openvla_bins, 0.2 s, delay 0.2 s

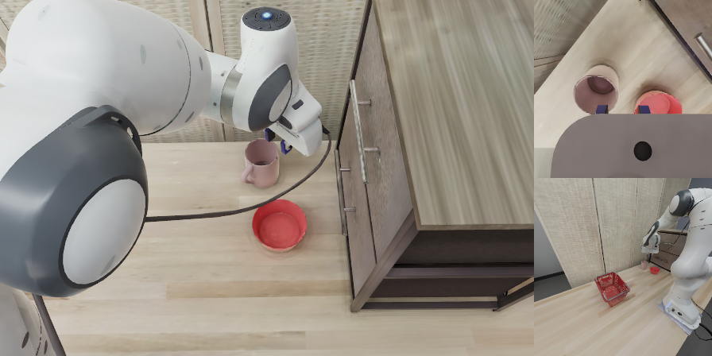R 23 -75 849, 7 51 85, 70 59 -41, 35. Camera 868, -2 -51 -86

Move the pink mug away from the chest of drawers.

128 132 135 128 127 129 110
